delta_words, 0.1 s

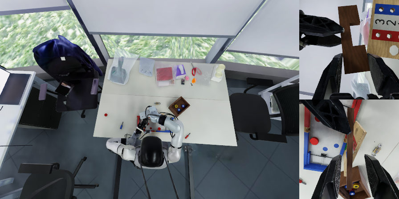R 29 957 205, 0 100 8, -28 -8 96, 33. L -6 992 184, 54 -13 83, 12 99 7, 37. Camera 1122, 1 95 32, 100 -1 0

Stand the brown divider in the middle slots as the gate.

R right 1 down 9 near 2 tipnear 1 close 1 L right 0 close 37
